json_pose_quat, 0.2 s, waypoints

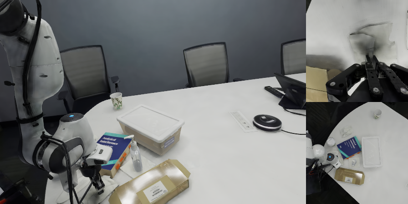R 380 -42 23, 1 -1 -100, 33 94 0, 9. Camera 124 -536 636, 72 52 -45, 54 -84 -10
{"arm": {"position": [0.380, -0.042, 0.023], "rotation": [0.003, 0.170, 0.986, -0.003], "gripper": 0.009}}

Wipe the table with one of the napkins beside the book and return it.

{"arm": {"position": [0.376, -0.038, 0.037], "rotation": [-0.001, 0.173, 0.985, -0.001], "gripper": 0.000}}
